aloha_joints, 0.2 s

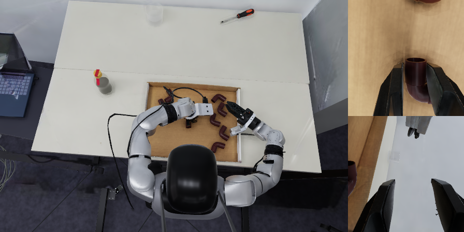R joints -24 -46 2 33 -79 -62 -37, 329 -158 119, 60 80 -1, -11 10 99, 37. L joints -89 19 -88 24 -55 51 -31, 299 -33 19, 3 -31 -95, -99 -13 1, 22. Camera -24 53 1003, 32 0 -95, 5 -100 2
[-1.546, 0.338, -1.535, 0.418, -0.954, 0.894, -0.549, 0.27, -0.412, -0.802, 0.032, 0.573, -1.383, -1.086, -0.646, 0.46]

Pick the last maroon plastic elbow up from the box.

[-1.551, 0.396, -1.478, 0.323, -1.002, 0.941, -0.493, 0.11, -0.423, -0.792, 0.030, 0.592, -1.343, -1.120, -0.607, 0.47]
